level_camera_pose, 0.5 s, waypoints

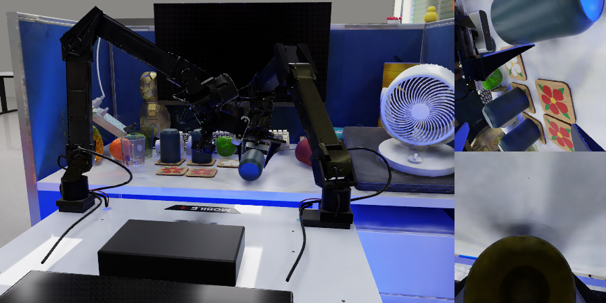R 75 313 1175, -21 84 -50, 98 17 -14, 69. L -28 231 1127, 22 67 71, -35 73 -58, 86. Camera 362, 0 23 97, 100 0 0
R519578544479584450598517486069 L493558532522567571465573442086

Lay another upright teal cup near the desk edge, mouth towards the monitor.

R519582542480583447598514486057 L498561525520572567436561453087
